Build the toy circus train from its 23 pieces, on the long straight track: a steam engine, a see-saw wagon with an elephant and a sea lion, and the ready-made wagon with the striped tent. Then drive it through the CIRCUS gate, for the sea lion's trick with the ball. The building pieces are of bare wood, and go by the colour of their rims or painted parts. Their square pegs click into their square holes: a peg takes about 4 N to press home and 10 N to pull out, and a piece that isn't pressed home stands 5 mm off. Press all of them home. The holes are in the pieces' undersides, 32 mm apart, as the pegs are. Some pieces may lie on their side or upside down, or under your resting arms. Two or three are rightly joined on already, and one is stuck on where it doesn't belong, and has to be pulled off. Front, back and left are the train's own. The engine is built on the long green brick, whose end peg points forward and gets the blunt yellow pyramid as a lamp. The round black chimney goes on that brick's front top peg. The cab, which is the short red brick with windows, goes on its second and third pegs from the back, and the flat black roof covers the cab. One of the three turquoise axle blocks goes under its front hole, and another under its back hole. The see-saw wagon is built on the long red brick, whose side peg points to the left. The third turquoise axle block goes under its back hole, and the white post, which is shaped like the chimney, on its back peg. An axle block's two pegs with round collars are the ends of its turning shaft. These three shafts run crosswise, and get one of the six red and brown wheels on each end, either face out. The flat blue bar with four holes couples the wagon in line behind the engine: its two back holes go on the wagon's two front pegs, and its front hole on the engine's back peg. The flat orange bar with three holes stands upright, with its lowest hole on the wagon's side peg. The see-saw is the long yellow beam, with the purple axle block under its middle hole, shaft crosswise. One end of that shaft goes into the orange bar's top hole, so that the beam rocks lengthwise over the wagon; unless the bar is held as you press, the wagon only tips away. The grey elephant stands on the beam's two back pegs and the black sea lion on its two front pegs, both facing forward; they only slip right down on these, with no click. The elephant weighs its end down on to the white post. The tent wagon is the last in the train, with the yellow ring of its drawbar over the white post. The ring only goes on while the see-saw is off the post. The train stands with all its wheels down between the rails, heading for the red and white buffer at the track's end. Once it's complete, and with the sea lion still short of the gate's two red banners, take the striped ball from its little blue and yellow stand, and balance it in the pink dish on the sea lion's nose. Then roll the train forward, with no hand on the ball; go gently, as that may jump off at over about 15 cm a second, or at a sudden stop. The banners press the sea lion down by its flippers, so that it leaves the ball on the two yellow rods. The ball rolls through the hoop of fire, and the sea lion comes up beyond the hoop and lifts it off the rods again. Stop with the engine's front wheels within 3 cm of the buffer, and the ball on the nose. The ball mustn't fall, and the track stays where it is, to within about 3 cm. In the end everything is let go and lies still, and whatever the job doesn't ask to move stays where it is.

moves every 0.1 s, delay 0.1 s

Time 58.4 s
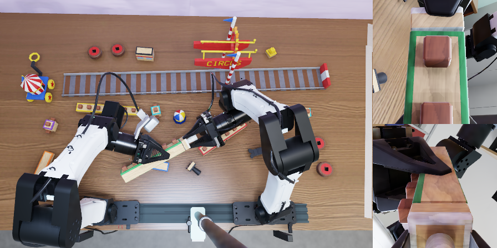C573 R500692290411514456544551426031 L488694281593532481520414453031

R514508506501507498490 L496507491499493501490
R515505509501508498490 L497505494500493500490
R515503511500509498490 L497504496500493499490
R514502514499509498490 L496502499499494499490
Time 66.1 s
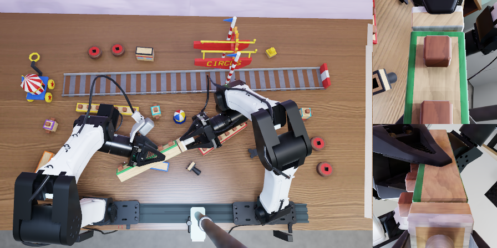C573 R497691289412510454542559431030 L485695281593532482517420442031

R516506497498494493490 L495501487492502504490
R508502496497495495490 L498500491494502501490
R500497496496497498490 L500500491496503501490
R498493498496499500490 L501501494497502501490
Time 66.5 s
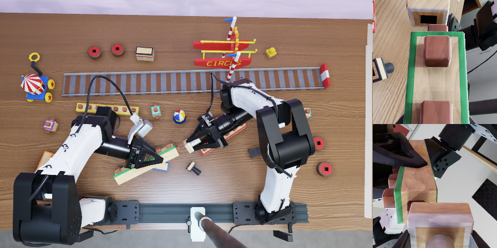C573 R503695288415517450550557435030 L483695279592534481519418446031

R497491499495500501490 L501501497
R497491499495501501490
R498492499494501500490
R499492499494501500490
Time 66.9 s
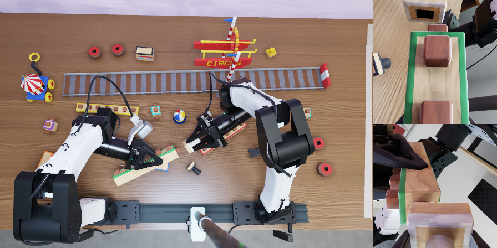C573 R502695288416518449551558437030 L483695278592534479519417448031

R499492499493502500490
R500493498493501500490
R500493498493501499490
R501494497494500499490
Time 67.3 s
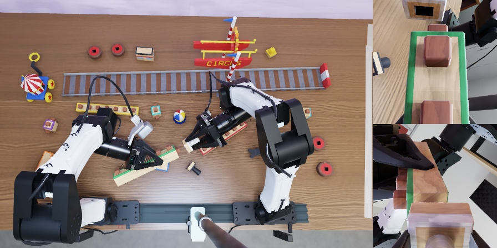C573 R502695289415517450550559436030 L483695278592534479519417448031

R501495496494500499490
R502495496494500498490
R502495496494499498490
R509495500495502497490
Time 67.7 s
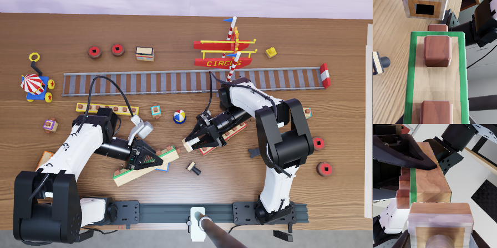C573 R501695289415516450549559436030 L483695277592534479519416448031

R515495504495504496490
R523497502498503490490
R529498500501502485490
R529501489506498479490
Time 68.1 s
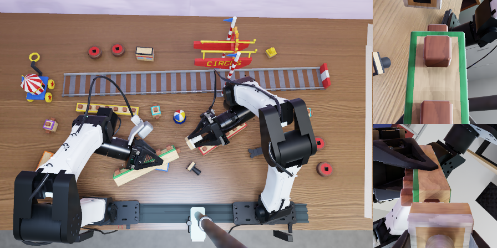C573 R505695291414518453549555432030 L483695278592534479519417448031

R526506482511496476490
R523514481515495474490
R520523487519496473490
R518529496523498473490
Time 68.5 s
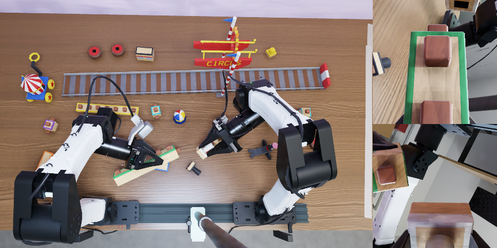C573 R512691282421535449562542433030 L483695278592534479519417448031

R516532500524499473490
R515534507525502473490
R514535513525504473490
R511538522525507474490
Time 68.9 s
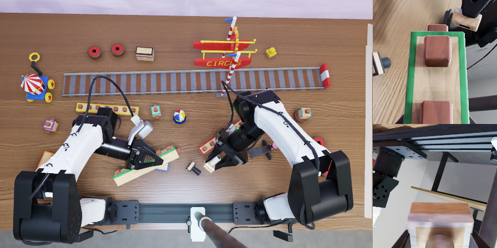C573 R518695273437558449575528440030 L483695278592534479519417448031

R507539529525508474490
R500536540526509475490
R493532549527510476490
R486525556528512477490
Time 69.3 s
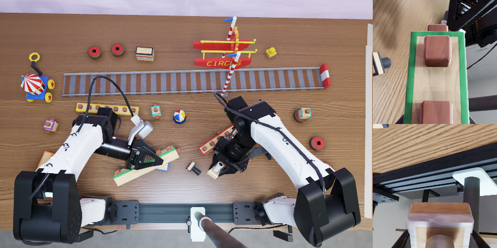C573 R521703270456577454580509441030 L483695278592534479519417448031

R481518561529513478490
R476512565529515480490
R474510566529517481490
R473509565529519483490
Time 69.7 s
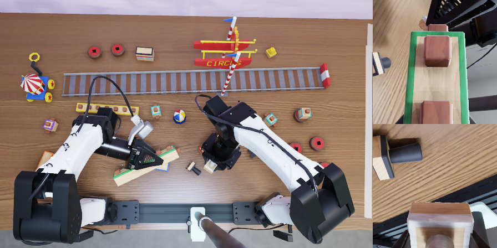C573 R519707275478591464578494438030 L483695278592534479519417448031

R471508564530520484490
R476511559530520488490
R480514554530520491490
R486516547527518496490
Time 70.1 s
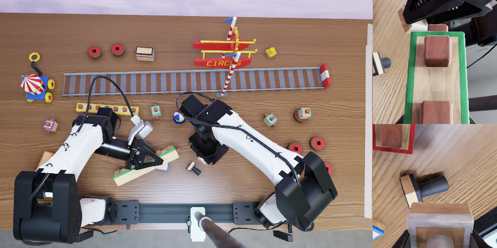C573 R515709282498597477568484428030 L483695278592534479519417448031

R488516542525514500490
R488515538522511503490
R487513536520508504490
R484511536520506506490
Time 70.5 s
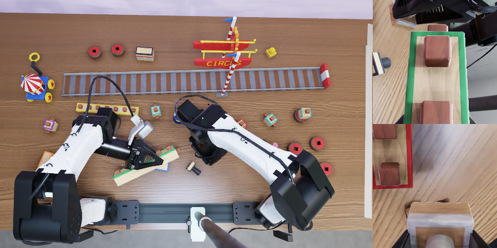C573 R517713284506598483558483421030 L483695278592534479519417448031

R484511535519504508490
R485512533518504508490
R484510533518503509490
R482506535519503509490
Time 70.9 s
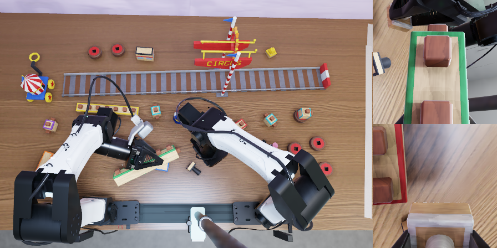C573 R519716283508598484556483419030 L483695278592534479519417448031

R481503536519503509490
R480501537519503509490
R480501536518502509490
R480501536518502509490
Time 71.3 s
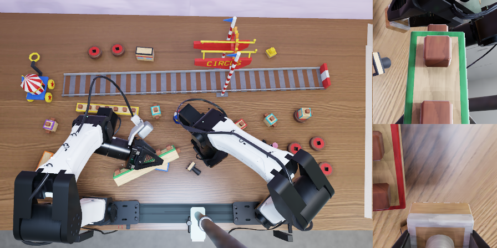C573 R519717283508599485556483419030 L483695278592534479519417448031

R480501536518502509490
R480500534517502509490
R481500529515501509490
R482499525512501509490
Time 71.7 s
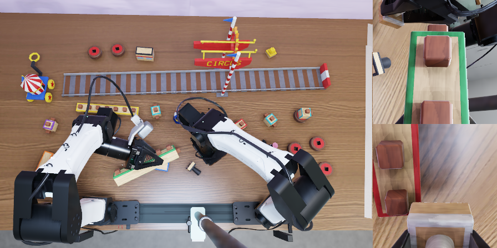C573 R519717286507599491555488418030 L483695278592534479519417448031

R483499520510501509490
R485499516508500508490
R488500513506500506490
R491500509504500504490
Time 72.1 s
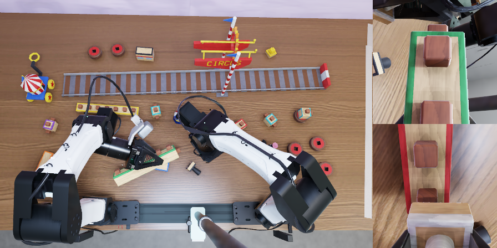C573 R516717290503600498555497417030 L483695278592534479519417448031

R494500506502500503490
R497500503
hold
hold
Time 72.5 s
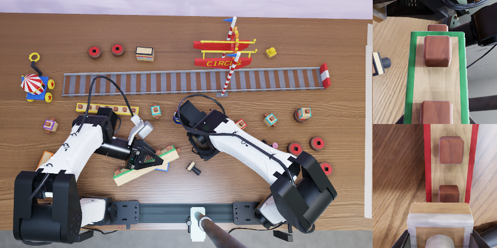C573 R514717292499600501555501417030 L483695278592534479519417448031

hold
hold
R502502499
R504504499
R506506498
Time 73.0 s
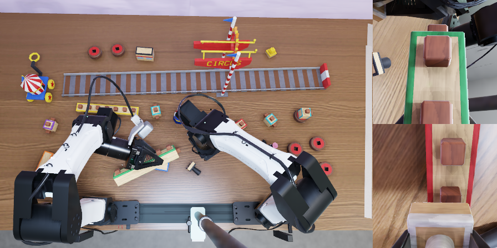C573 R514717292499600501555501416030 L483695278592534479519417448031

R506507497
R504507497
R501504498
R500502499
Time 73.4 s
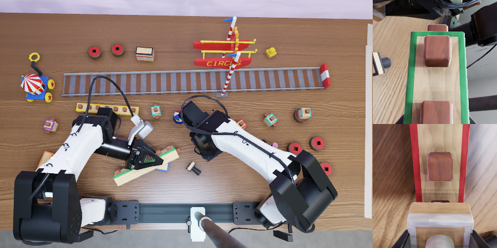C573 R516719292500600500554500416030 L483695278592534479519417448031

hold
hold
hold
hold
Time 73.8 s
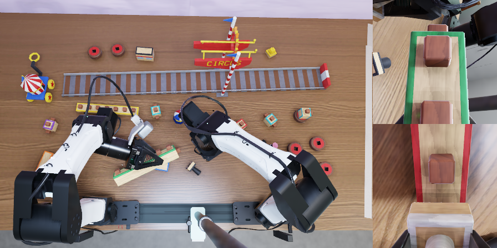C573 R516720292500600500554500416030 L483695278592534479519417448031

hold
hold
hold
hold
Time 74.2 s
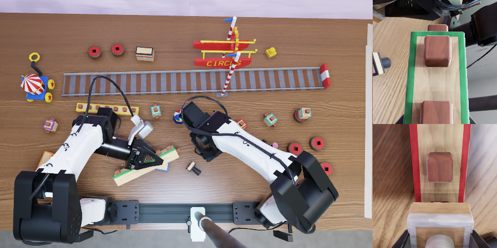C573 R516720291499600500555501417030 L483695278592534479519417448031

hold
R501501500
R501502500
R502503499
R501503499
R501503499
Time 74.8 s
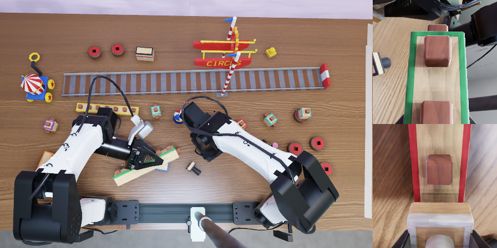C573 R517720291499600501555501417030 L483695278592534479519417448031

R501502499
R501502499
hold
hold
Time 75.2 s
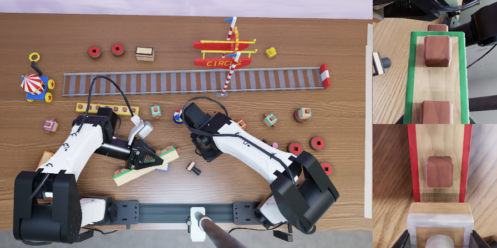C573 R517721291499600501555501417030 L483695278592534479519417448031

R501503499
R501505499498500499490
R502509498497500499490
R503511496496500498490
R505514495496500497490
R506516493495500496490
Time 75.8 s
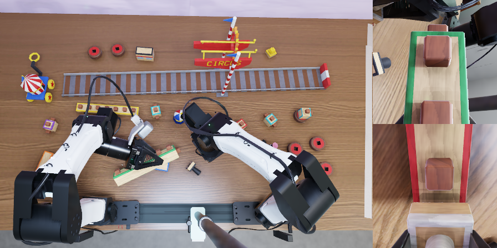C573 R517721291498600500555501416030 L483695278592534479519417448031

R508517492495500495490
R509518490494500494490
R509516490494500494490
R509516490494500494490
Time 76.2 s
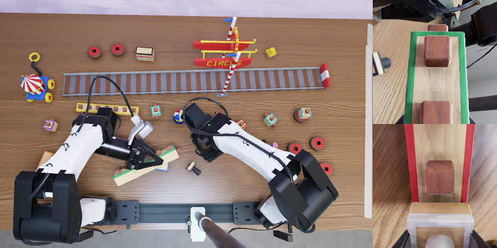C573 R517722291498600500555501417030 L483695278592534479519417448031

R509515490494500494490
R509514491495500495490
R506510493496500496490
R504507496497500497490
R502504498498500498490
R500501501499500499490
R500501501499500499518
R500501500499500499518
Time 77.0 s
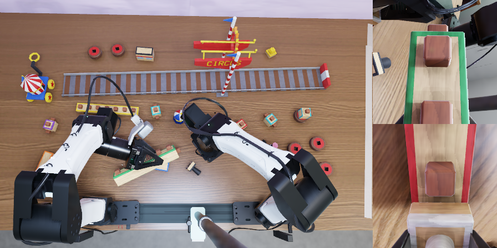C573 R517723291498600500556501417031 L483695278592534479519417448031

R500501500499501499516
hold
hold
hold
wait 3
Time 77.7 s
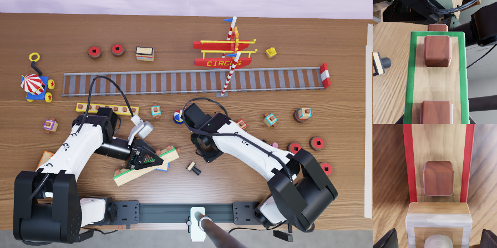C573 R517723291499600499556500417047 L483695278592534479519417448031

hold
hold
hold
hold
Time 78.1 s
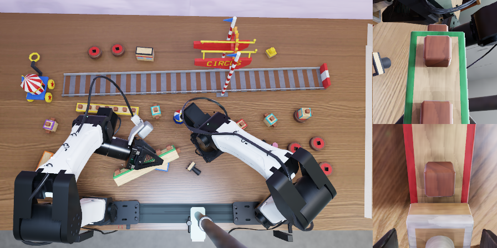C573 R517723291499600499555499417047 L483695278592534479519417448031

R500491501 L494501498501500501490
R500482500 L489503495503500501490
R500468500 L497510503507501504490
R501458499 L507518511512502507490
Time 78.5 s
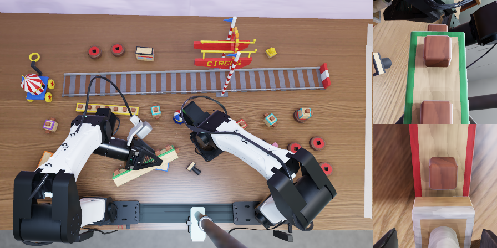C573 R517720292500600498555499417047 L482695278592534480519418446031

R503464498 L510518511510502507490
R507462496502496499500 L513516517513501507490
R511461494503492497500 L515514523515499508490
R512460495504490496500 L516513524516499508490
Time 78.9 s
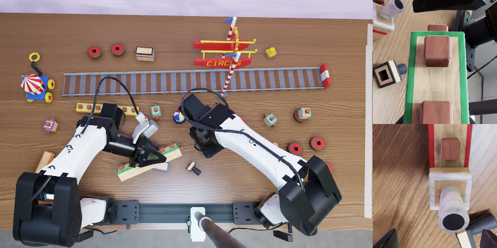C573 R516710292499600499555500417047 L486698281589540480520425437031

R524465497507486495500 L518509528519499509490
R538474496508483494500 L519505533521498510490
R539483495507484493500 L516503531519498509490
R544489496508482492500 L518501537522497509490
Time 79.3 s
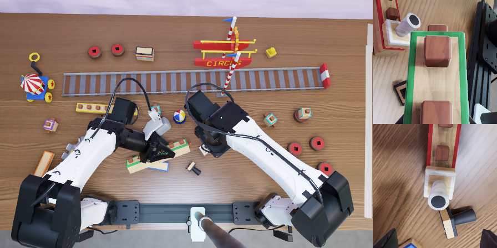C573 R521699292501600505564504423047 L492702285585550483523436427031

R545493498508479491500 L520501542525497508490
R536496498507482493500 L516501536522497507490
R538495500508481493500 L516509537523497507490
R539495501510478492500 L515519539525497508490
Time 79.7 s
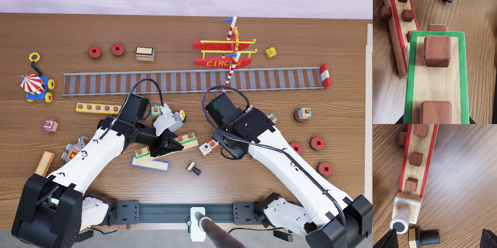C573 R533697291505599512574505433047 L498703292581558490525451416031

R532498502508482493500 L513516533521498507490
R533496504510480493500 L511521532524498507490
R536496505511478493500 L510526532526498507490
R531499504509482494500 L508522527523498505490
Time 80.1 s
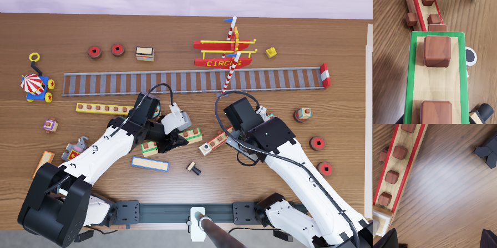C573 R544696291507598519584504445047 L502709297576565498527467410031

R532496504510481494500 L507526526523498506490
R532496507511478493500 L507524528524498505490
R528498506509482494500 L507518526522498503490
R525496506509481495500 L506517524520498503490
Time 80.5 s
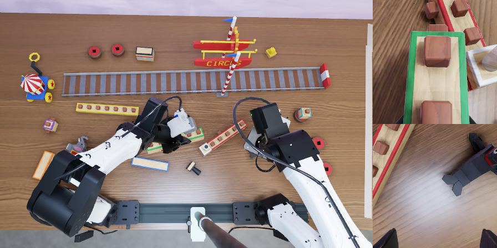C573 R556695290509596526590503456047 L504719300571570506527481405031

R520497507509481495500 L505512524519498502490
R520499507508483496500 L506510523518498501490
R517498507508484497500 L503509519515498501490
R512497508507485498500 L502506516513498500490
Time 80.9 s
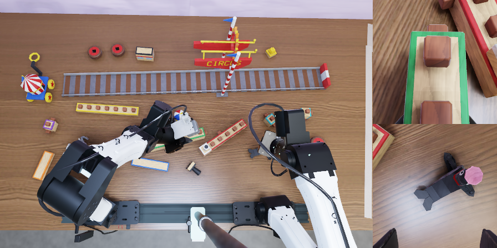C573 R565694290510594532594501467047 L505725302568572512526492404031

R509498508507486498500 L502503515511497499490
R506498508507488499500 L502502514510497499490
R504498508507490499500 L501501512509497499490
R504498508506491499500 L501499512508498499490
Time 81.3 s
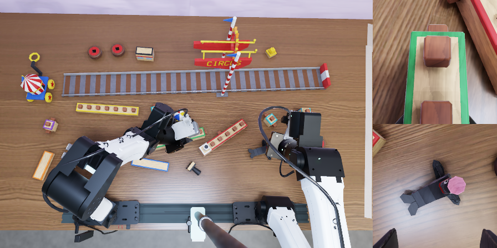C573 R569694290509593534597500474047 L505727303568572515526496404031

R504498508506492499500 L501498511508498499490
R505498508506492499500 L501498511507498499490
R504498508507493499500 L501497511507497498490
R501498508506494499500 L500498511507497499490
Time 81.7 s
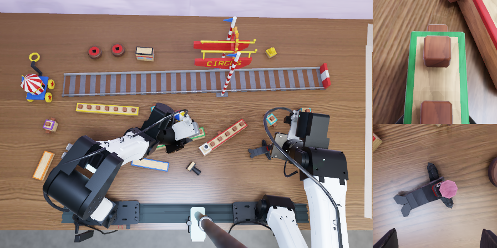C573 R572694290508593535598500478047 L505727304568572516526497403031

R498499508506495500500 L501497510506498499490
R498499508506496500500 L501497508505498499490
R498499508506497500500 L501497506503499498490
R498499507506497500500 L501498503
